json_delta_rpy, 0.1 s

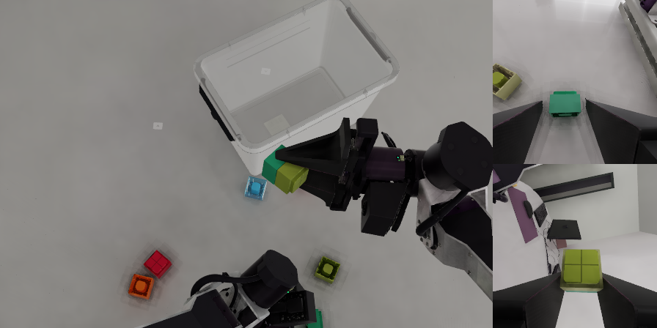R 314 -45 331, 10 99 6, 18 -8 98, 31. L 177 -94 27, 0 -65 -76, -100 -1 1, 50. Camera 49 11 946, 40 -2 -92, -5 -100 0

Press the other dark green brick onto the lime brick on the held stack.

{"right": {"grip": 0.00}, "left": {"position": {"x": -0.1, "y": -1.7, "z": -1.3}, "rotation": {"roll": 0.2, "pitch": 0.0, "yaw": -0.1}, "grip": 0.49}}
